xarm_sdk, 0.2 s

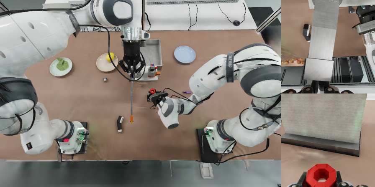R 292 -68 54, 82 27 -51, 31 -95 0, 43. L 238 64 400, -61 3 -79, -6 -100 1, 9. Camera -54 20 937, 35 1 -94, -1 -100 -1
right.set_servo_cartesian([292.0, -68.0, 53.8, -179.9, -59.5, 18.2])
right.set_gripper_position(429)
left.set_servo_cartesian([238.2, 63.9, 399.8, 179.5, 38.0, -3.8])
left.set_gripper_position(94)

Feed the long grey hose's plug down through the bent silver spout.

right.set_servo_cartesian([292.0, -68.2, 53.9, -179.9, -59.6, 18.2])
right.set_gripper_position(29)
left.set_servo_cartesian([239.2, 58.1, 399.6, 179.6, 38.5, -4.4])
left.set_gripper_position(0)
